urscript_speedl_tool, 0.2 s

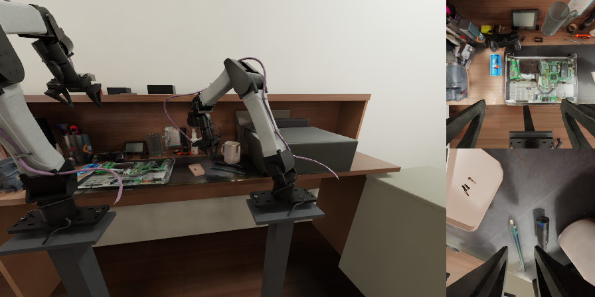R -51 273 697, 19 98 2, 49 -11 87, 31. L -506 28 598, -7 88 47, 99 0 14, 90. Camera 338, 0 32 95, 100 0 0

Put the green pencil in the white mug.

speedl(in_tool([0.025, 0.000, 0.001, 0.11, -0.18, -0.24]), a=5) # right
rq_move(169) # right
speedl(in_tool([0.000, 0.000, 0.000, 0.00, 0.00, 0.00]), a=5) # left
rq_move(0) # left
